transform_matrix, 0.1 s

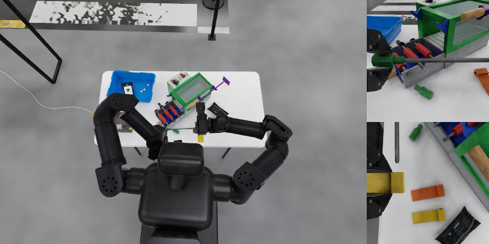R 338 -101 163, 15 2 -99, 11 -99 0, 35. L 333 118 158, 76 7 -64, -64 -7 -77, 23. Camera -40 -22 1294, 36 2 -93, 6 -100 0
right matrix: 0.982 0.110 0.154 0.338 0.109 -0.994 0.018 -0.101 0.155 -0.001 -0.988 0.163; gripper: 0.035
left matrix: 0.098 -0.638 0.764 0.333 -0.995 -0.071 0.069 0.118 0.010 -0.767 -0.642 0.158; gripper: 0.023

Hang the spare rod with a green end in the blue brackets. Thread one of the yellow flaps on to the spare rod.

right matrix: 0.983 0.108 0.151 0.335 0.107 -0.994 0.017 -0.088 0.152 -0.001 -0.988 0.161; gripper: 0.000
left gripper: 0.000
